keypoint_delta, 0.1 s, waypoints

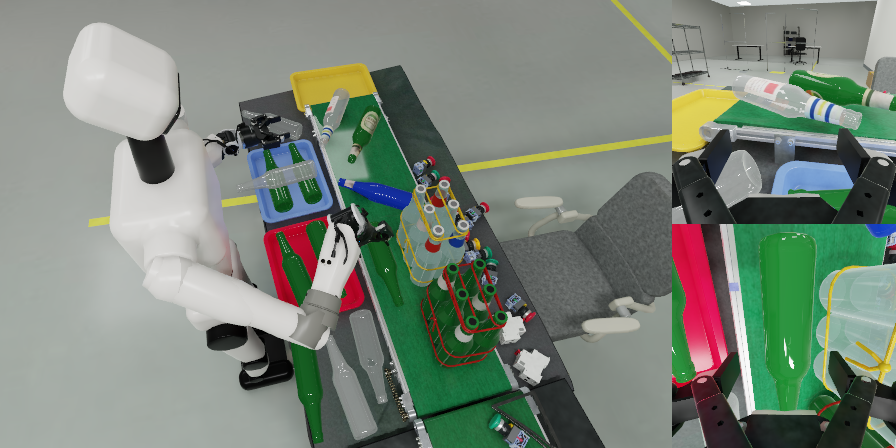R 109 1054 604, 39 92 12, 89 -40 21, 83. L -174 1085 1117, 91 4 42, 42 -1 -91, 88. Camera 1215, 0 84 55, 100 0 0

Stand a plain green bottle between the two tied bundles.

R504502499507498501498500498
